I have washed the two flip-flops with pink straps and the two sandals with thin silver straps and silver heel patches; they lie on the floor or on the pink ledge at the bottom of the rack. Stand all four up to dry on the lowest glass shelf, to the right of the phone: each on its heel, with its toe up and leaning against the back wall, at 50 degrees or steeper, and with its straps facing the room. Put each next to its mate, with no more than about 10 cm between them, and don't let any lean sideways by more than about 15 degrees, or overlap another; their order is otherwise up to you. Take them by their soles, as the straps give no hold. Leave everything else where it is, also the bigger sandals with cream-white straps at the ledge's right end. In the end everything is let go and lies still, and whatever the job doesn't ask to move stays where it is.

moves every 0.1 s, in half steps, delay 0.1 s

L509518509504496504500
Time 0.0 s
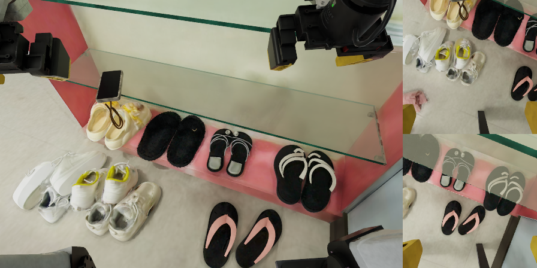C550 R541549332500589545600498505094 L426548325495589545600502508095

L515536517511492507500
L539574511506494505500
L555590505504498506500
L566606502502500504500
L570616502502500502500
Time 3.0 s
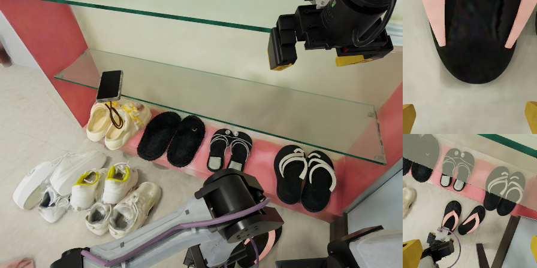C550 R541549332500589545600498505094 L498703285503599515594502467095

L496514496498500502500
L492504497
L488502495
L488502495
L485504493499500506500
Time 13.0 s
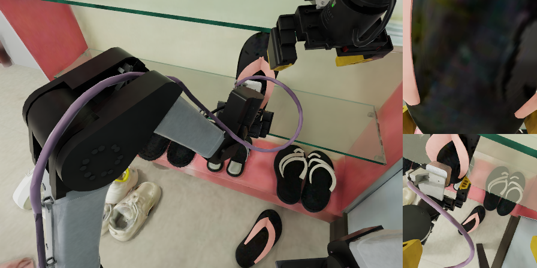C550 R541549332500589545600498505094 L528604366534539585593497464088

L556434622544506478490
L549452610541504483490
L542460599533504485490
L538464591527502490490
L533468578523502490490
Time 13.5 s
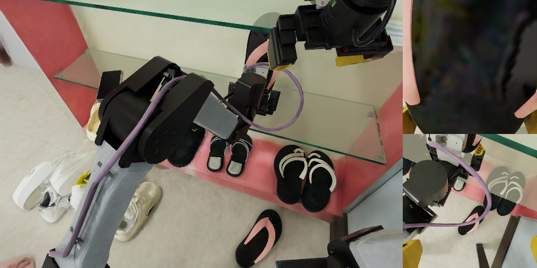C550 R541549332500589545600498505094 L537604387536524590593497463088

L528474570519502492490
L518482553519502490490
L513490539519502490490
L508488525517502491490
L510478519519502488490
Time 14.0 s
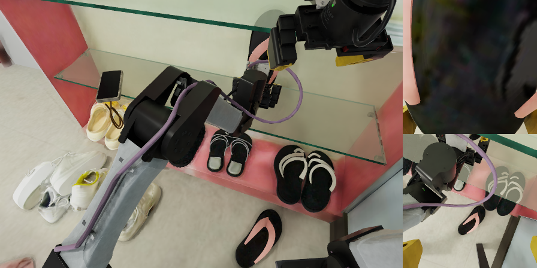C550 R541549332500589545600498505094 L540607397537520591593498463088

L503506508504500500490
L498540498489500511490
L498534498491500509490
L500522502495500506490
L500514502
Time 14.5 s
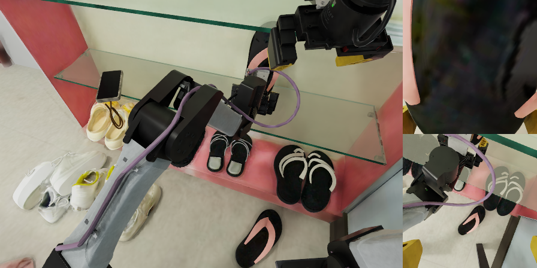C550 R541549332500589545600498505094 L540613396536526590593500463088

L500514502
L502514502
L502514502
L502512502
L500514502
L500514502
L502512502
L502512502
L502512502
L502512502
L502468506509500493490
L505422510519500482490
L505422508519500482514
L505426508519500484507
L505426508519498484507
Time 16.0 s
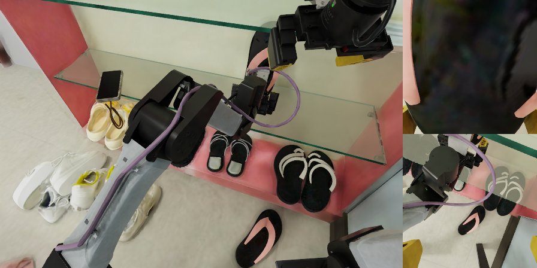C550 R541549332500589545600498505094 L540613396536525590593499463091

L505430508517498485500
L504434506515500487500
L501434508515498487500
L493402485520496480500
L485370459526494476500
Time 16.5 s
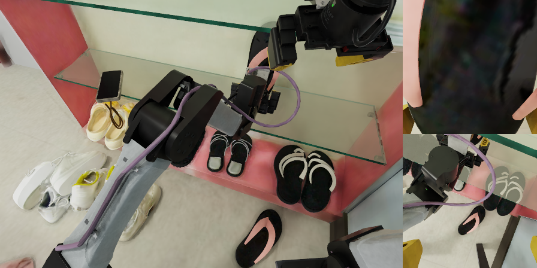C550 R541549332500589545600498505094 L540612396536524590593499463094

L469380422516494481500
L468388400509496485500
L469436368490502499500
L467488348475504512500
L467528340466506521500
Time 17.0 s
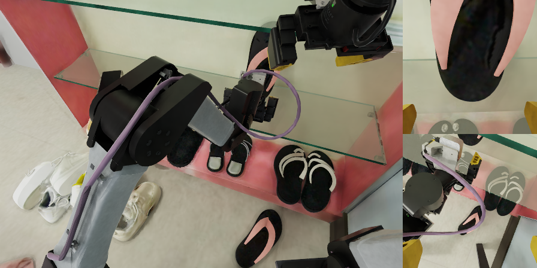C550 R541549332500589545600498505094 L532605377536529589593499463094

L467550342460508523500
L478572353458512524500
L485586365456514522500
L485620375452514526500
L481648375446514531500
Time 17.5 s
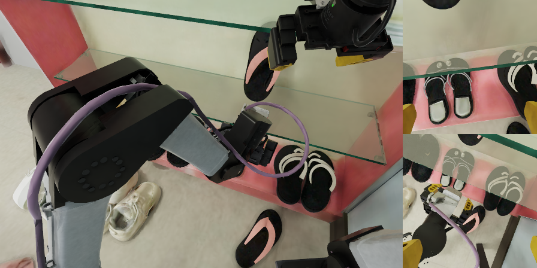C550 R541549332500589545600498505094 L528619347535559573589505454094

L488648385446512529500
L493650388446512529500
L493644388446512529500
L497632390450512526500
L497626390450510524500
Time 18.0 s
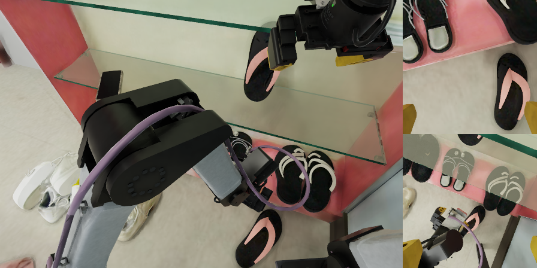C550 R541549332500589545600498505094 L525647324524586546582507443094

L488630387448510526500
L482634385448510528500
L478634385450508530500
L481632391454506528500
L483630397460506527500
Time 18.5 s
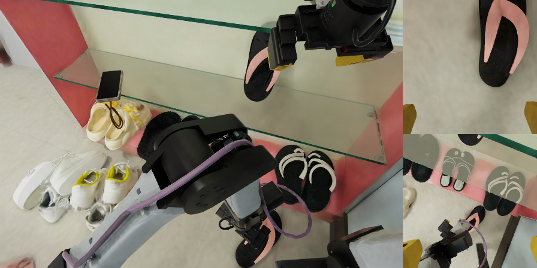C550 R541549332500589545600498505094 L523674304509598516576503435094

L488620411468504523500
L493612420475504518500
L493598440481502514500
L494588454487500511500
L492572473491498509500
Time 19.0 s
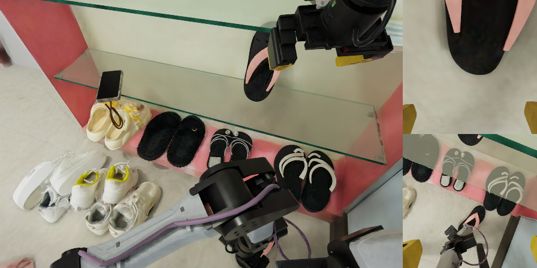C550 R541549332500589545600498505094 L523697290498600500572501431094

L491558483495498508500
L491536491498498504500
L492520497
L492510495
L492508495
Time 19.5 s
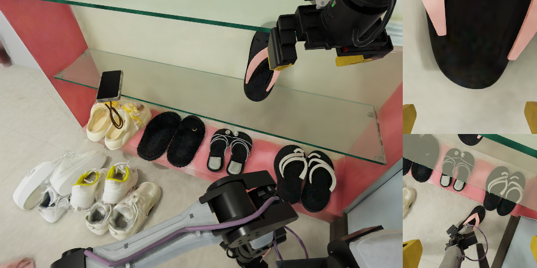C550 R541549332500589545600498505094 L524705289496600498572501431094

L490508495
L487508493
L487508493
L487508493
L487508493
L487508493
L487508493
L490508495
L492504495
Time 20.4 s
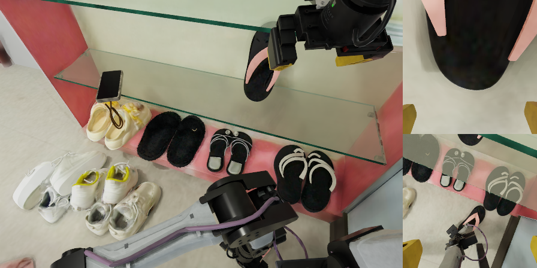C550 R541549332500589545600498505094 L524706288496600498573501431094

L498500498
L500498498
hold
L514514505502504496500
L531528513503508494500
L536540519503506492500
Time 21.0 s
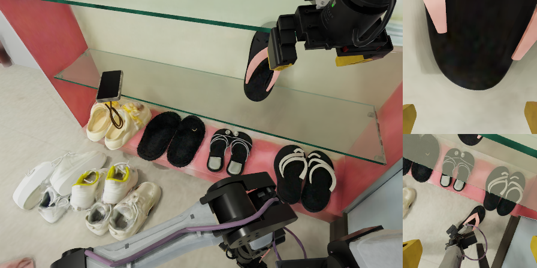C550 R541549332500589545600498505094 L524707288496600498573501431094

L532540523503504492500
L522530520501502494500
L518524519501502494500
L515516517
L511512517
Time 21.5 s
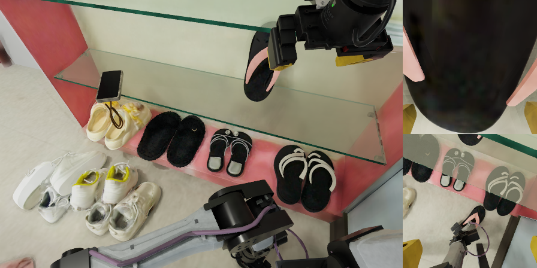C550 R541549332500589545600498505094 L529715291500600499572500431094

L509510515
L505508514502500498500
L501502508
L496496504
L496498504500500500460
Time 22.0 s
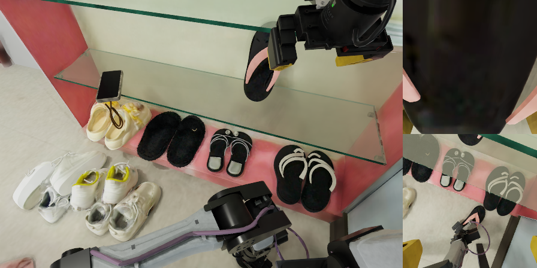C550 R541549332500589545600498505094 L531717292501600500572499431094

L496498504500502500460
L498496502500502500460
L500496504500502500460
L500496504500500500460
L500496504500500498460
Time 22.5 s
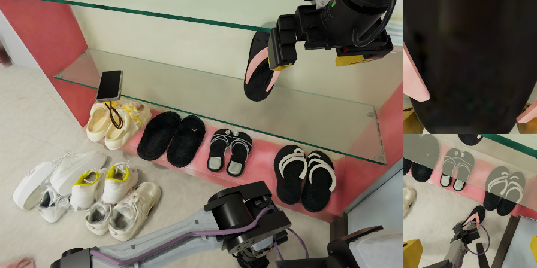C550 R541549332500589545600498505094 L530717292501600500572500431075

L521466514503502492490
L544434524505504486490
L544412516504506482490
L557394513506508475490
L549392508506508473490
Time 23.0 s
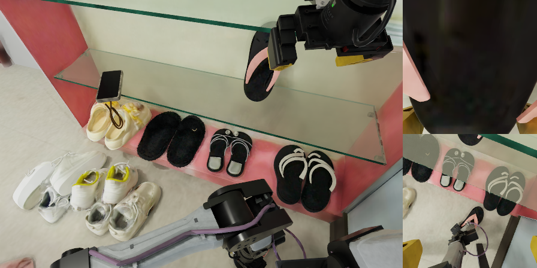C550 R541549332500589545600498505094 L527713290499600499572500430075

L540402503508510473490
L520420498506510479490
L505436494505510486490
L500466496501506492490
L498488500502504498490
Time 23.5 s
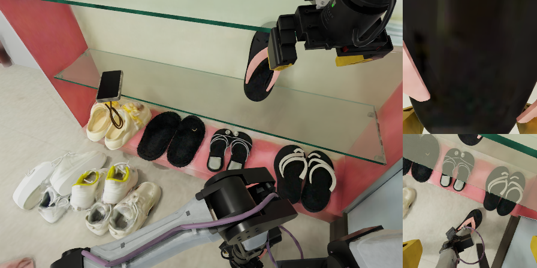C550 R541549332500589545600498505094 L521702287502600498570497429075

L517490509503504494490
L521488510503504494490
L521488510503504494490
L521488510503504494490
L523488510503504494490
L523488508503504494490
L523488510503504492490
L523488510503504492490
L523488508503504492490
L521488508503504494490
L521488508503504494490
L521488510503504494490
L521488508503504494490
L525458514511502485490
L530430522520500476490
L519388531530502473490
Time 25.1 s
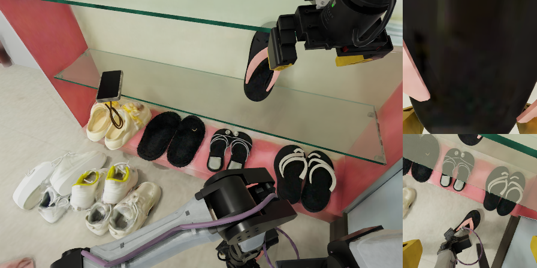C550 R541549332500589545600498505094 L518701285501600498570498428075

L526354546538502469490
L550326574549502458490
L562312593554500453490
L567310607558496453490
L566310613558494455490
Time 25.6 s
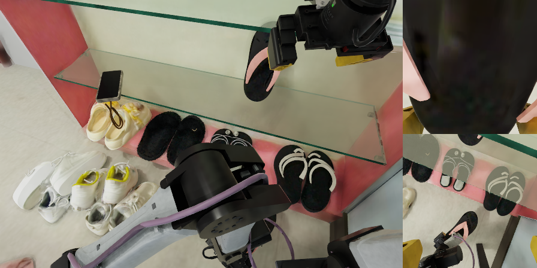C550 R541549332500589545600498505094 L514677289512598514569502428075

L560316617557490459490
L552320616555488463490
L560322613551486466490
L564322611548486470490
L570326619544484472490
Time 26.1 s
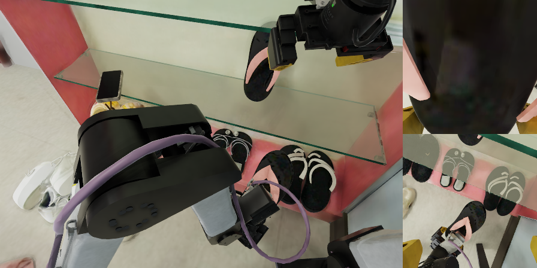C550 R541549332500589545600498505094 L523648305530586540574506433075

L579324628544484470490
L580338636540482473490
L574354636536480477490
L574358636536480477490
L574362638536480477490
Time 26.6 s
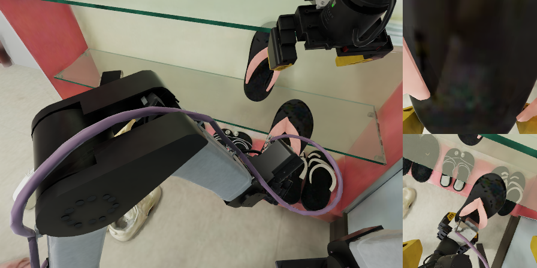C550 R541549332500589545600498505094 L537624326536573558581506442075

L572372640534480477490
L570376641534480477490
L570388643536480475490
L568398643536480475490
L568406639540482471490
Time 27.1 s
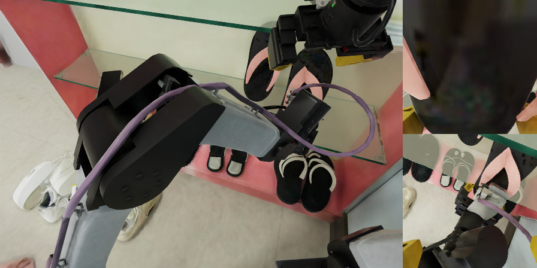C550 R541549332500589545600498505094 L553607351538559572587503451075

L566410637543482464490
L557420626543484466490
L552424618542486468490
L541434605536488475490
L532438596529490482490
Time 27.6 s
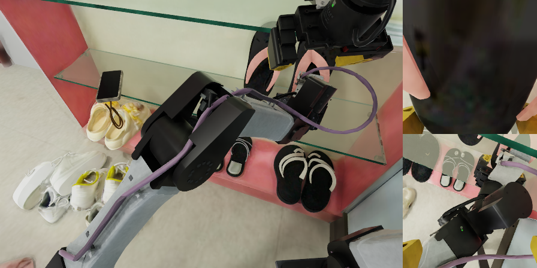C550 R541549332500589545600498505094 L566608372538544581591500458075

L525446584525492484490
L520452575521494488490
L513460557519496486490
L510464543519498486490
L507460532519498484490
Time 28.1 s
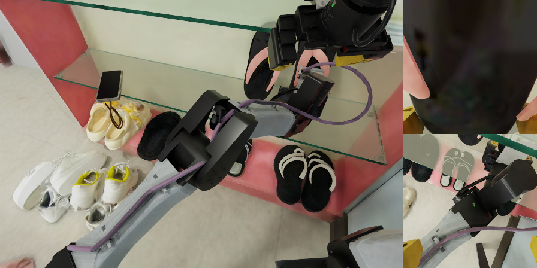C550 R541549332500589545600498505094 L571611384537538585592499460075

L510448529521500482490
L503474516509500493490
L492512501495500508490
L490512501495500508490
L490510501497500508490
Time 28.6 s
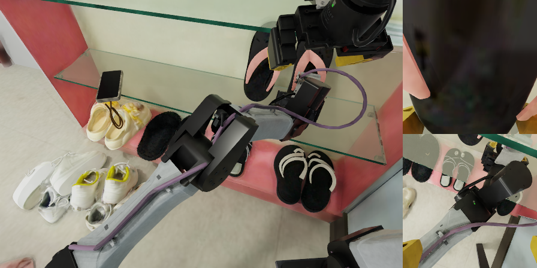C550 R541549332500589545600498505094 L570614384536539584592500460075

L492508503497500506490
L492508503497500506490
L492508503499500506490
L492508503
L492508503
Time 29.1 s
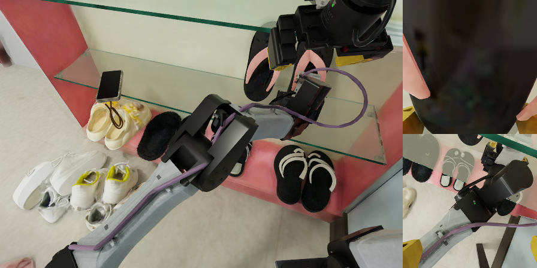C550 R541549332500589545600498505094 L570614384536540584592501460075

L492508503
L492508503
L492508503
L492508503
L492508503
L492508503
L506458505509500491490
L521408510520500476490
L519410508520500476521
L519412508518500476521
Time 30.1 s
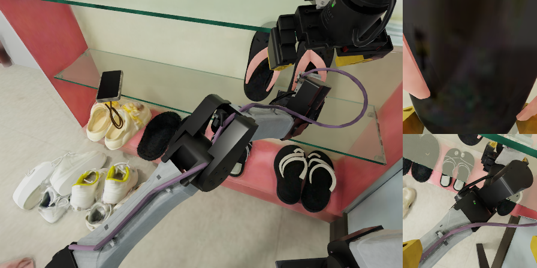C550 R541549332500589545600498505094 L570614384536540584592501460075

L519412508518500476518
L517416509516500479500
L517416509516500479500
L517416509516500481500
L509380487522496470500
L503342468527494462500
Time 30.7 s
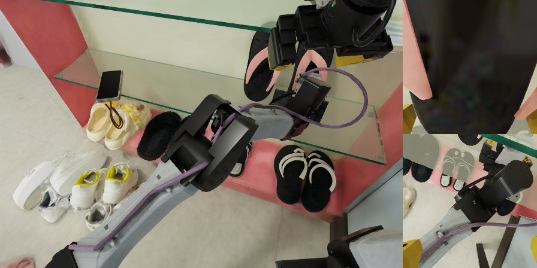C550 R541549332500589545600498505094 L571614384537539585592501460094

L482340433521494464500
L477328412519494462500
L463342391511496467500
L450372384503498470500
L431424389492498479500
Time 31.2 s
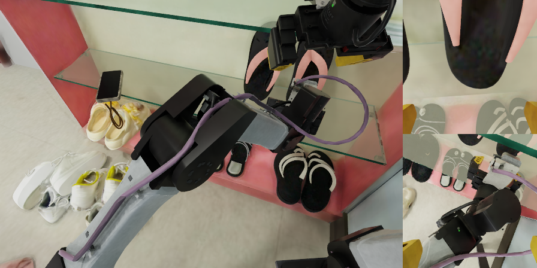C550 R541549332500589545600498505094 L560609367535542584592501461094

L417464399485498485500
L415496425481498488500
L419518441479498490500
L427554464477498490500
L428584482475496492500
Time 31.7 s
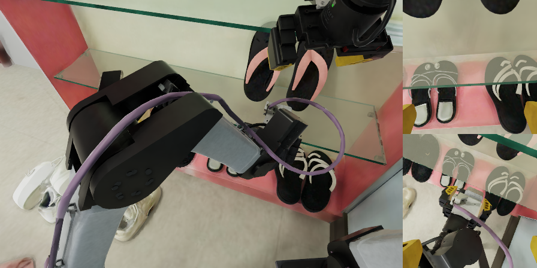C550 R541549332500589545600498505094 L539617347531559575592501461094

L428594500477494492500
L434598508479494492500
L438606507479496494500
L440606507480498496500
L445602519482498496492
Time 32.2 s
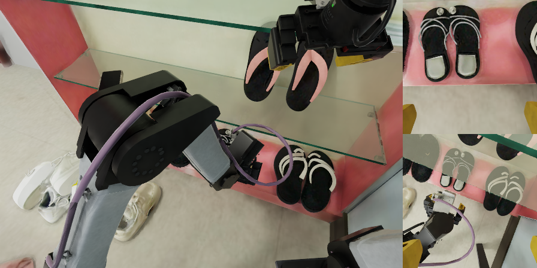C550 R541549332500589545600498505094 L517644343521577561594502466094

L448602528484500495492
L449606540484498497495
L452610550482498500500
L476588568488498497500
L494572575490498497500
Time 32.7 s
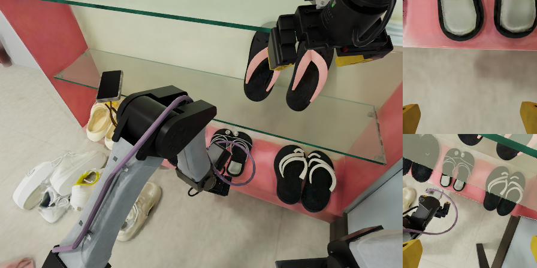C550 R541549332500589545600498505094 L499672344511589544596503471086

L519544585
L534526590503502494500
L537510583507502491500
L534500573509500491500
L522496548507498493500
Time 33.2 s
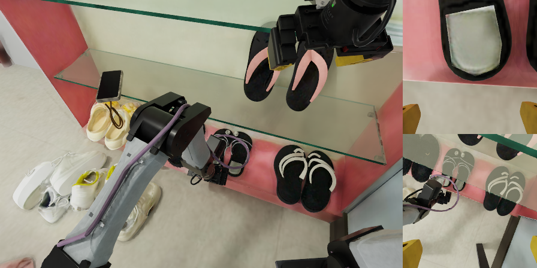C550 R541549332500589545600498505094 L500683359510591541596501472086

L515492531508498495500
L512490521506498496500
L512490521506498496500
L514488523507498493500
L514486525509498493500
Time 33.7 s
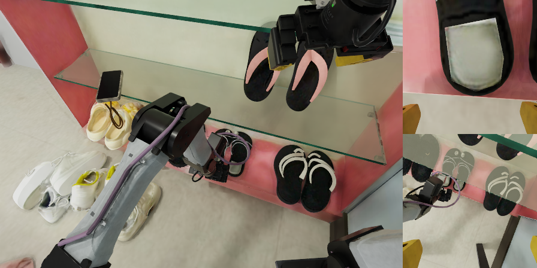C550 R541549332500589545600498505094 L500684361510591540596502473086

L516486525509498493500
L516486525509498493500
L514486525509498493500
L516486525509498493500
L516486525509498493500
L514486525509498493500
L516486525509498493500
L516486525509498493500
L516486525509498493500
L518494543508492495500
L521504560506486498500
L525506578508486497500
L521506579508486497500
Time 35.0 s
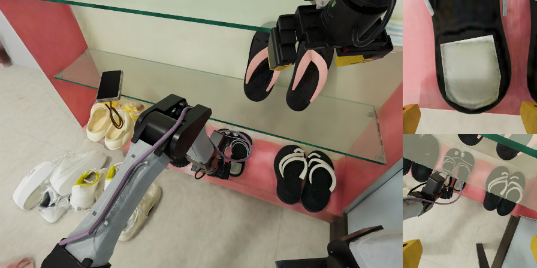C550 R541549332500589545600498505094 L503685366510590542597501474086

L512504565506490498500
L509504557506494498500
L512504549508496497500
L516504543508498495500
L519504537508498495500
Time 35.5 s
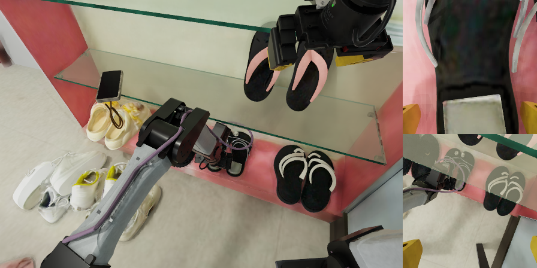C550 R541549332500589545600498505094 L505687376509590542597501478086

L519504535510498495500
L519504533511498493500
L519506531513498493500
L514508521513498493500
L511510511511496493500
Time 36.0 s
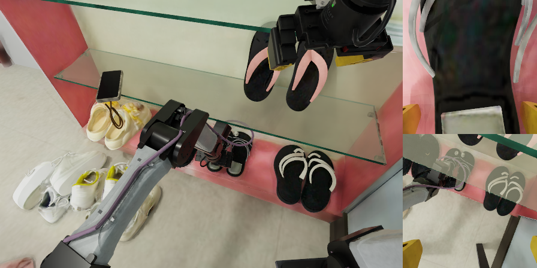C550 R541549332500589545600498505094 L505688377508591540597501477086

L511510511511496493500
L509510511511496493500
L509508511509496493500
L509508511509496493500
L511508511509496493500
L509508511510496495500
L511508511510496495500
L509508511510496495500
L509508511510496495500
L507508511510496495500
L509508511510496495500
L509508511510496495500
L509510511510496495500
L504504506506498498500
L500500500500500500500
L500500500500500500460
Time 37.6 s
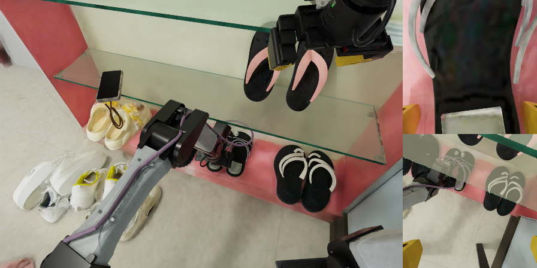C550 R541549332500589545600498505094 L505688378509591540597501477086

L502500498500500500460
L502500498500500502460
L502500498500500500460
L502500498500500500460
L502500498500500500460
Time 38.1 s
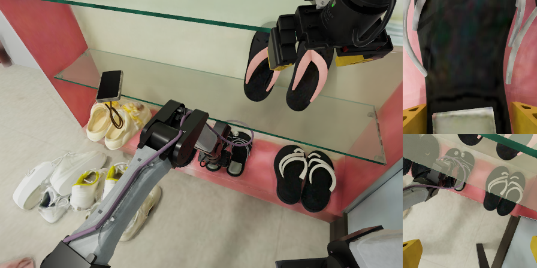C550 R541549332500589545600498505094 L505688377509591540597501476067

L513458513517498493490
L526414528533496485490
L510416497531496487490
L497418482529496488490
L496424478527496490490
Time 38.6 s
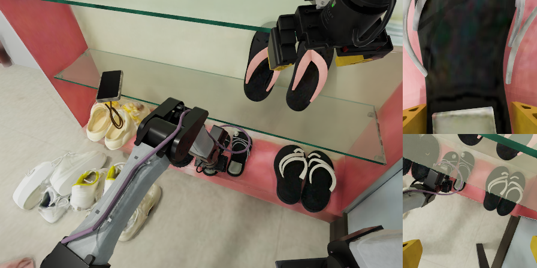C550 R541549332500589545600498505094 L501688370509591541597501477067

L501432484525498490490
L508452499519500490490
L513474507511502493490
L520472524511500493490
L520470526511500493490
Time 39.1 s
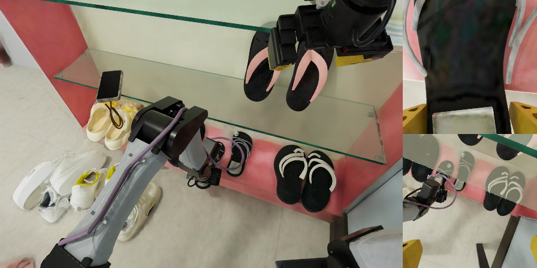C550 R541549332500589545600498505094 L495688359508591540597502477067

L520470526511500493490
L520470526511500493490
L520470526511500493490
L520470526511500493490
L520472524511500493490
L520472524511500493490
L520472524509500493490
L518474523509500493490
L518474523510502495490
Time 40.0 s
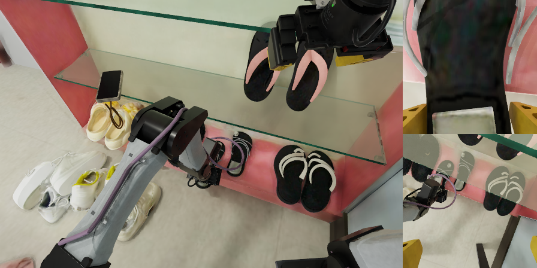C550 R541549332500589545600498505094 L496688359508591541597502477067

L518474523508502495490
L518474521508500495490
L518474521508500495490
L518474523508500495490
L518474521508500495490
L518474521508500495490
L518474523508500495490
L518474521508500495490
L520452518513502491490
L521430516517502489490
L518416504519504488490
L518408504519504488490
L516418503519504488490
L510432497515504491490
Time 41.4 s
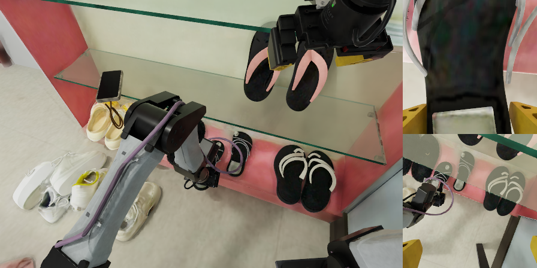C550 R541549332500589545600498505094 L494681354510590543597501476067

L504462498508502495490
L498484498502500498490
L505488508
L507486511
L507488509
L507486511
L505486512
L507488511
L507486511
L507486509
L507486511
L507486511
L507486511
L507486511
L507486511
L513456511515504491490
L519424512527508484490
